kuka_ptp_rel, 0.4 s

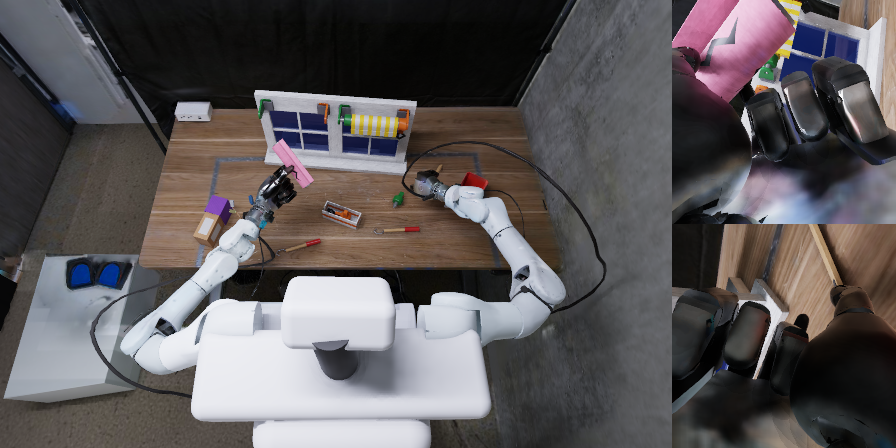R joints -34 -65 -35 -97 -99 30 -6, 617 -306 71, 63 -33 -70, -46 -89 0, 33, tips -23 -140 244, -22 -183 245, -5 -142 145, 20 -138 143, 37 -147 131. L joints 74 58 11 -125 -82 -5 8, 521 148 320, 36 -77 53, 71 -14 -69, 40, tips -45 142 232, -45 194 230, -20 155 132, 0 156 130, 15 166 116. Camera -180 -10 1308, 46 2 -89, 2 -100 -2

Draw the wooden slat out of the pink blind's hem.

R: PTP_REL {A1 0.06, A2 0.12, A3 -0.08, A4 0.14, A5 -0.14, A6 -0.14, A7 -0.04}
R: GRIP(35.9)
L: PTP_REL {A1 -7.02, A2 4.04, A3 2.96, A4 5.99, A5 16.67, A6 -2.34, A7 -14.39}
L: GRIP(15.4)
